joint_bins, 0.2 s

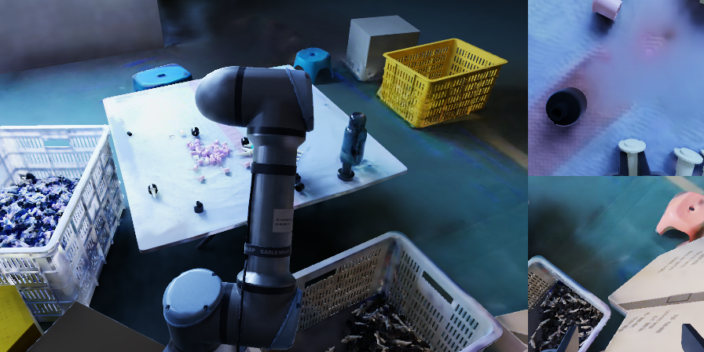R joints -71 -53 -113 -77 82 15, 374 -363 420, 48 1 -88, 1 -100 0, 88. L joints -70 -128 -85 -56 90 -82, 693 417 18, 0 0 -100, 98 20 0, 11. Camera -369 -29 901, 70 34 -63, 44 -90 0

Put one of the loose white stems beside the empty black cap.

128 128 128 128 128 128 255 128 131 129 126 129 127 1
